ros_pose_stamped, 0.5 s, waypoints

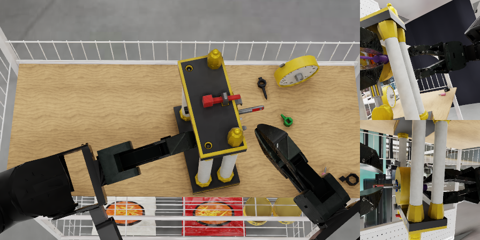R 550 -102 148, 77 63 10, -11 -2 99, 24. L 534 -6 164, 31 -95 4, 29 5 -96, 13. Camera 238 30 1025, 35 0 -94, 1 -100 0
right_pose: {position: {x: 0.5498, y: -0.1024, z: 0.1485}, orientation: {x: 0.274, y: 0.614, z: 0.660, w: 0.337}}
right_gripper: {position: 0.0238}
left_pose: {position: {x: 0.5343, y: -0.0059, z: 0.1641}, orientation: {x: -0.008, y: 0.692, z: -0.688, w: 0.216}}
left_gripper: {position: 0.0126}

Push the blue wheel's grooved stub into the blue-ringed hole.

right_pose: {position: {x: 0.5558, y: -0.1003, z: 0.1705}, orientation: {x: 0.348, y: 0.693, z: 0.594, w: 0.216}}
right_gripper: {position: 0.0237}
left_pose: {position: {x: 0.5344, y: -0.0060, z: 0.1642}, orientation: {x: -0.008, y: 0.692, z: -0.689, w: 0.216}}
left_gripper: {position: 0.0000}
